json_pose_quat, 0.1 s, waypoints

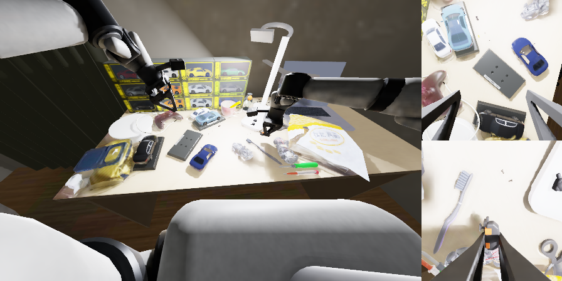R 472 -199 53, 2 0 -100, 93 -37 2, 18. L 468 201 204, 12 -41 -91, -95 -31 1, 89. Base. Camera 65 61 419, 70 0 -72, 0 -100 0
{"right": {"position": [0.472, -0.199, 0.053], "rotation": [0.005, 0.827, 0.562, 0.006], "gripper": 0.018}, "left": {"position": [0.468, 0.201, 0.204], "rotation": [0.133, 0.789, -0.574, 0.171], "gripper": 0.089}, "base": [0.000, 0.000, 0.000]}

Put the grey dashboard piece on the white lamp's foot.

{"right": {"position": [0.471, -0.200, 0.052], "rotation": [0.000, 0.829, 0.559, 0.001], "gripper": 0.003}, "left": {"position": [0.467, 0.201, 0.203], "rotation": [0.130, 0.791, -0.573, 0.170]}}
